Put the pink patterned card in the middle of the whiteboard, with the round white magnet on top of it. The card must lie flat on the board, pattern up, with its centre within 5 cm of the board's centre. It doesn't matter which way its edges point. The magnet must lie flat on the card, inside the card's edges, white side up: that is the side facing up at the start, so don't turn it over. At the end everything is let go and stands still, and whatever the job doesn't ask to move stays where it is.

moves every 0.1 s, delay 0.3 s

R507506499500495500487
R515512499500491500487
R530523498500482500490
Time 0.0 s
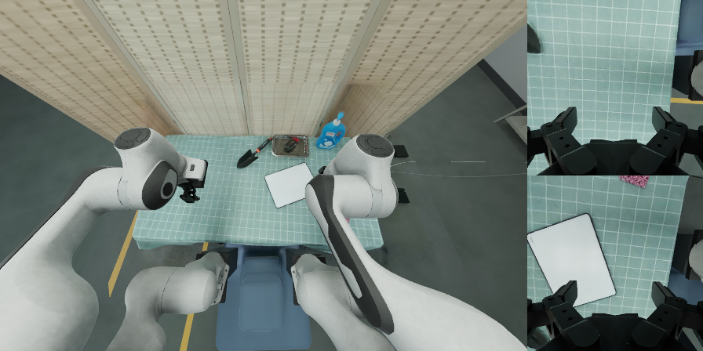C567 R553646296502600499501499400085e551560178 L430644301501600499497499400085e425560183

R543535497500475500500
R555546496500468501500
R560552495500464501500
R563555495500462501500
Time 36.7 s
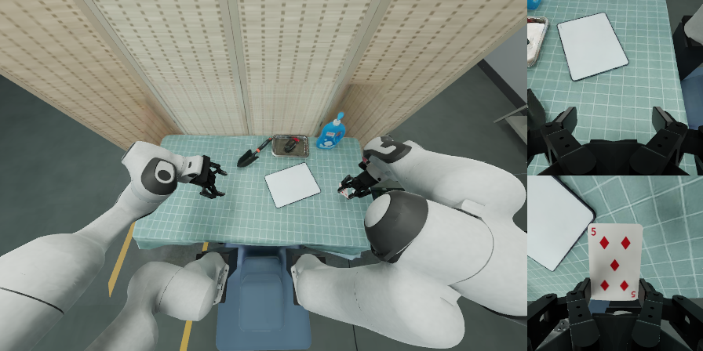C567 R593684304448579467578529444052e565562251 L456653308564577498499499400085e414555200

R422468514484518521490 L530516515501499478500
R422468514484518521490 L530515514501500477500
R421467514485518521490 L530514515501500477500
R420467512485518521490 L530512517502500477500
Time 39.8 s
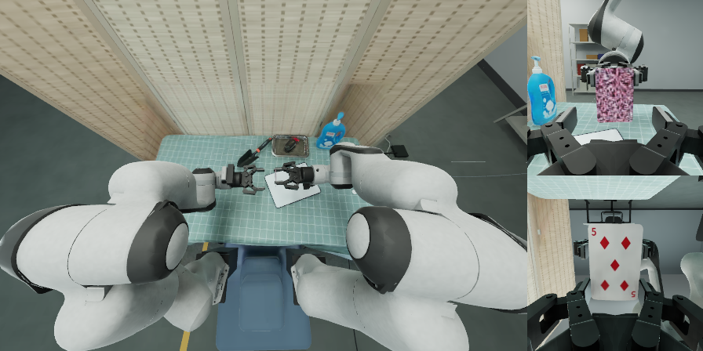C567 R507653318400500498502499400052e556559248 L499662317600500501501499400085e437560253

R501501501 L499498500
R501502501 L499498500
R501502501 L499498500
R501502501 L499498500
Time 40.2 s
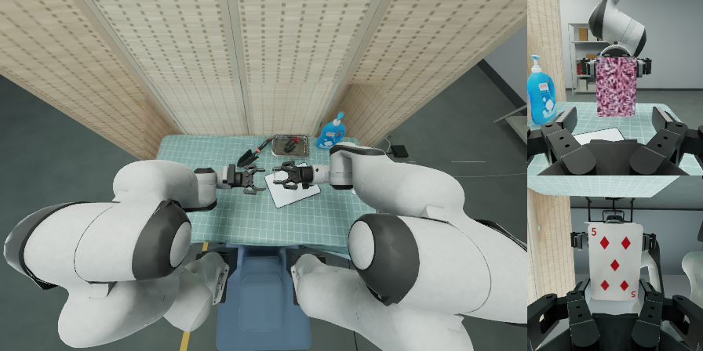C567 R507652317400500499501499400052e556558246 L499662318600500501501500400085e437561254

R502501501 L498498500
R502501501 L498498499
R501501501 L499498499
L499498499
L498498499
L504496499500500500485
L509494498500500500485
L514493498500500500488
L518492498
L518493498
L517494499
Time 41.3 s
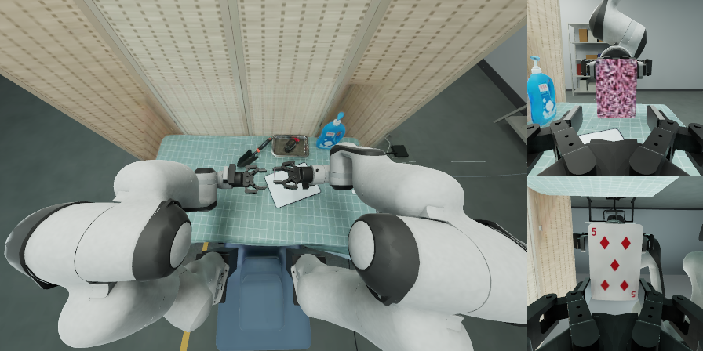C567 R507652317400500499501500400052e556558246 L501662318600499501501500400070e438561253

L513494499
L510495500
L506495500
L504495500
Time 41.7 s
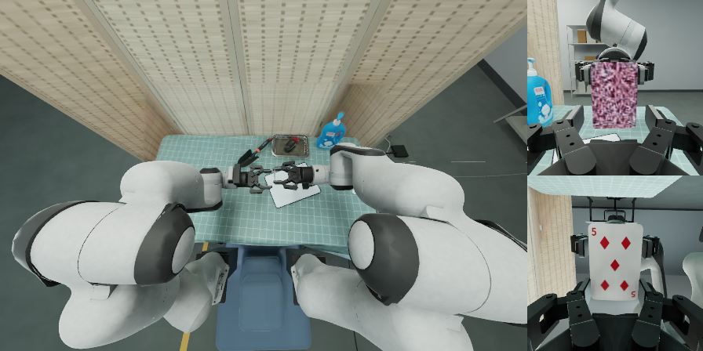C567 R507652317400500499501500400052e556558246 L507661317600499500500500400070e439561253

L501495500
L500495500
L499495500
L499495500
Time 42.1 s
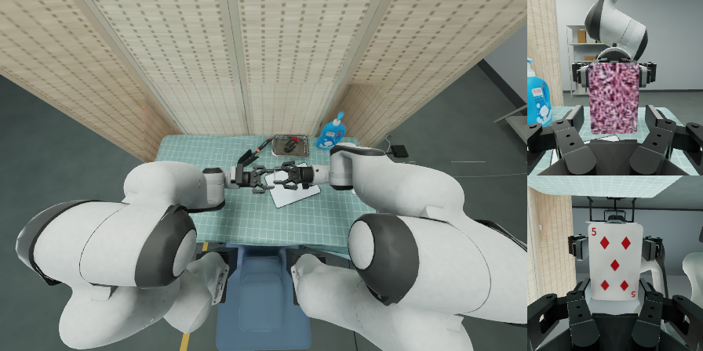C567 R507652317400500499501501400052e556558246 L509661317600499500500500400070e440561253

L499495500
L499495499
L500495499
L500496497
L499498497
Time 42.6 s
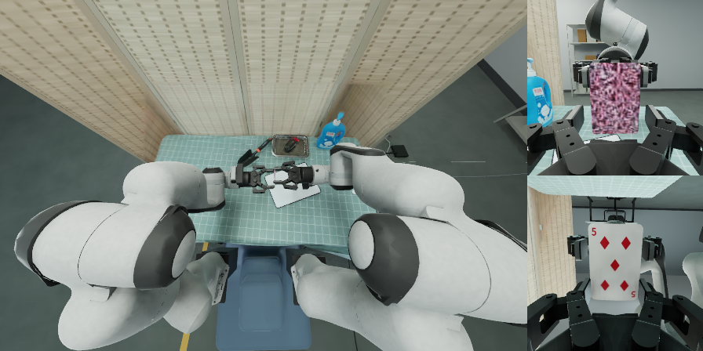C567 R507652317400500499501501400052e556558246 L509661318600500501501501400070e439561252

L499499496
L499500496
L499500496
L499500496
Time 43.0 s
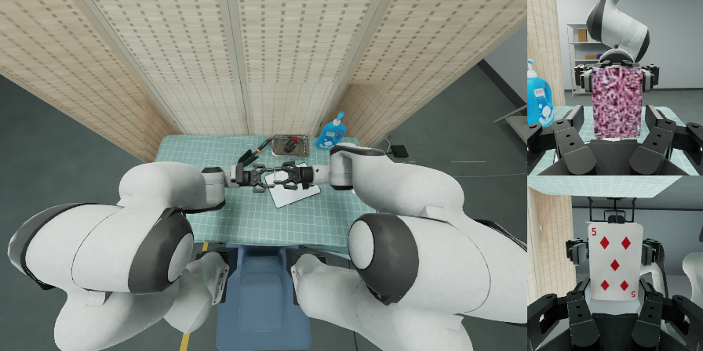C567 R507652317400500499501500400052e556558246 L509660318600500501501501400070e439560252

L499500496
L499500496
L499500496
L499499497
L499499498
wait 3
